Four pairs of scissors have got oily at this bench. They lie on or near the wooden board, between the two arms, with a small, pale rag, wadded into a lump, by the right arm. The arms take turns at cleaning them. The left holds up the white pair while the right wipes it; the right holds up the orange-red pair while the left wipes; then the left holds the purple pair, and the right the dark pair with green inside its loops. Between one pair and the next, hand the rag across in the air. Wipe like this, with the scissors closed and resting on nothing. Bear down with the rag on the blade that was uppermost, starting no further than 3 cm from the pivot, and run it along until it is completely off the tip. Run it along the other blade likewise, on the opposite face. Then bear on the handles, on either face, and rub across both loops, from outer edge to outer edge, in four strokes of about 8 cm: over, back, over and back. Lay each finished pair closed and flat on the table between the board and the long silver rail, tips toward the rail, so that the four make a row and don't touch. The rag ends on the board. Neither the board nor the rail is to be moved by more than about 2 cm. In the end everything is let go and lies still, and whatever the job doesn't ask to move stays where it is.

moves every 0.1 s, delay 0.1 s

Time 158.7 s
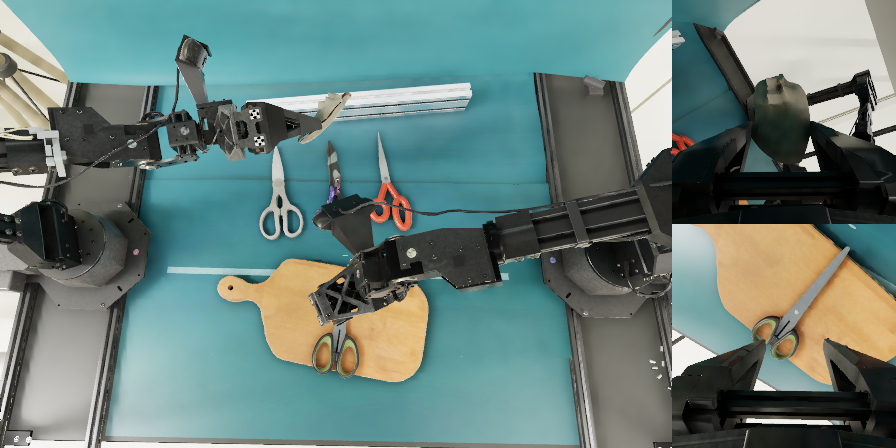C573 R502674270475597492589526538052 L493628325598508520516412456053

R495524487500518489500 L515488512485506491490
R495524488500518490500 L515488511484507491490
R496523490501518490500 L515489511485508493490
R497522493502516491500 L513490510487508494490
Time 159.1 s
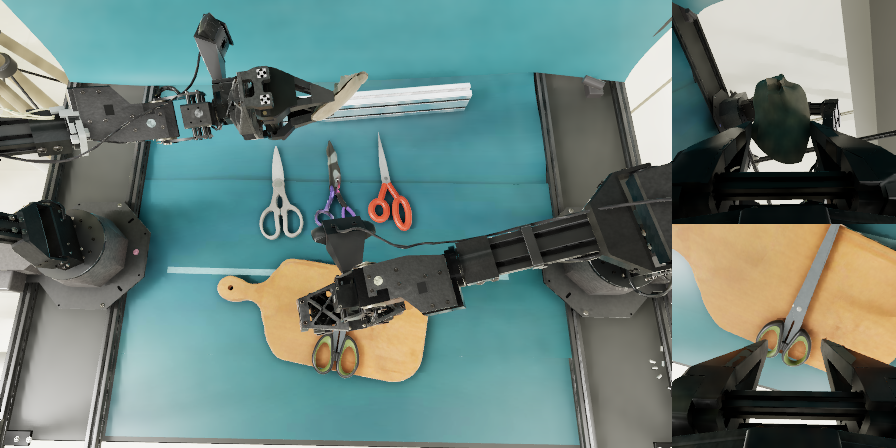C573 R500682265486599494598515514049 L498623330599499513503403477053

R498517495502512493500 L510493507491506496490
R499515497502510494495 L508494505492506498490
R500513498502509495495 L507495504492506499490
R501513500502508495500 L506496505494505499490
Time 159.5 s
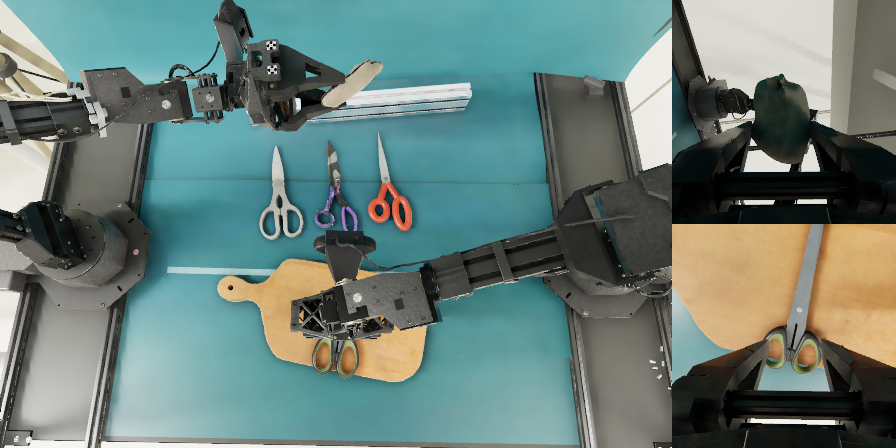C573 R498687263492600497600507498046 L501620332600496506497400491053

R501511499502507496500 L506495504495504499490
R502510499502505496500 L505496504495504499490
R502510500502505496500 L505497504495504499490
R502509500502506496500 L505496504495504499490
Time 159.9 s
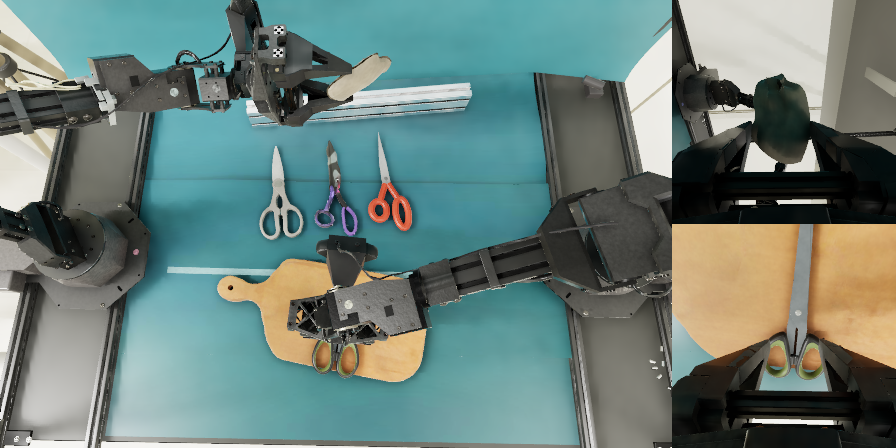C573 R498690262496600498599504489045 L503619334600495501495400499053

R502508502501505496500 L503497503496503500490
R502505501501502497500 L501498501
R502503502
R502502502
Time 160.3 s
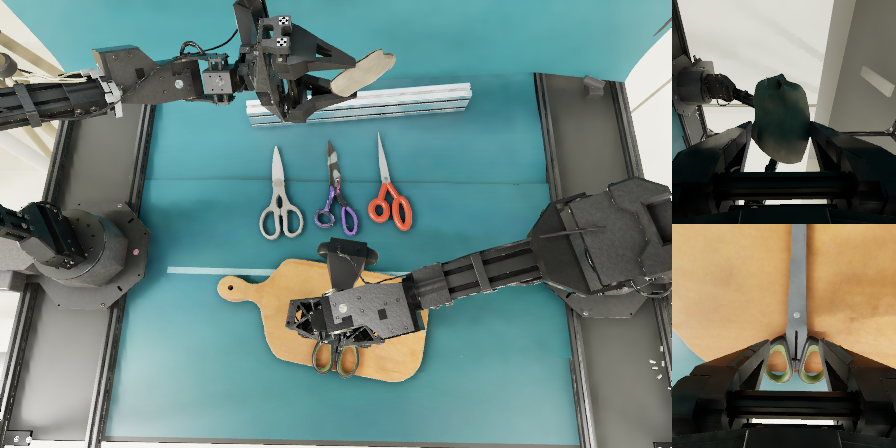C573 R498692262499600499599501484045 L504618335600495498495400504053

R502502502
R502502502
R502501502
R501501502
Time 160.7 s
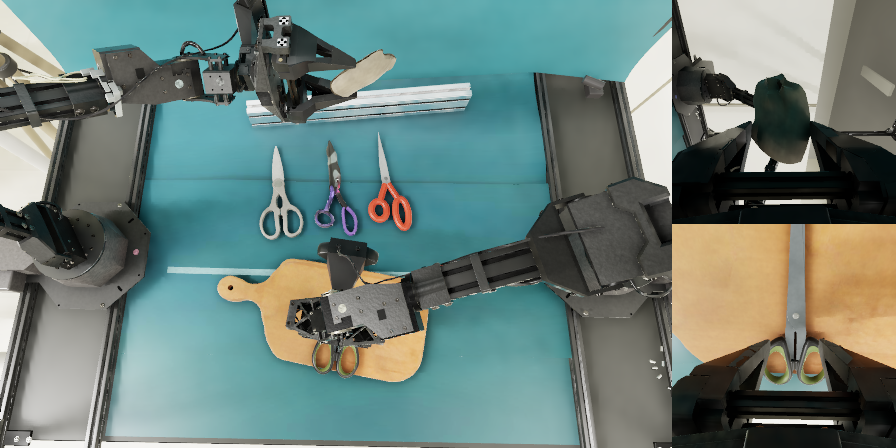C573 R498693262499600499599500484045 L504618334600495497495400504053

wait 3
R501504501
R502506501
R502507500
R504510501
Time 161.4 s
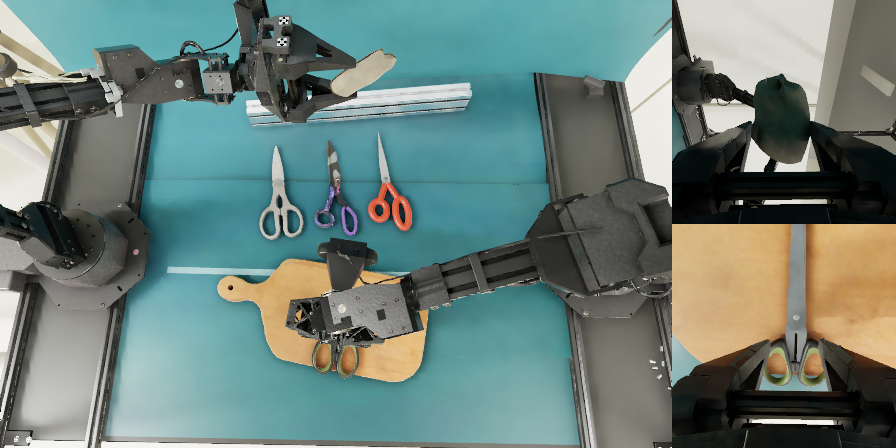C573 R498693262499600499599501484045 L504618334600495497495400504053

R504511501
R504510501
R504510501
R504511501
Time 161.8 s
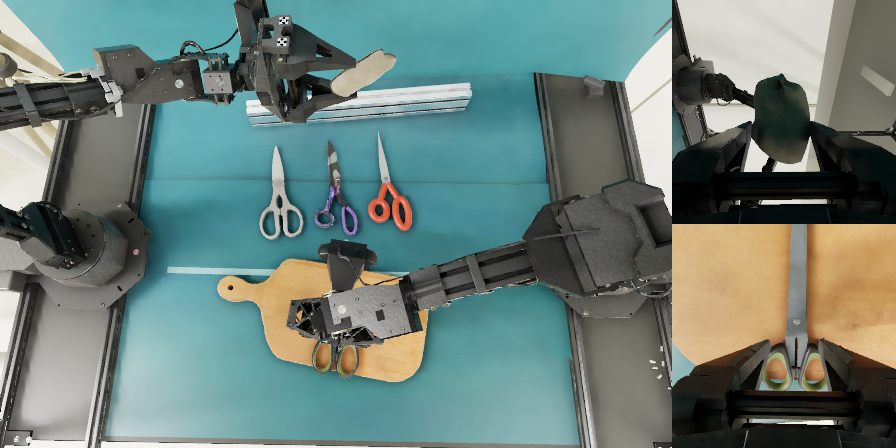C573 R498695262499600499599501484045 L504618334600495497495400504053

R504510501
R504511501
R503510501
R504510501
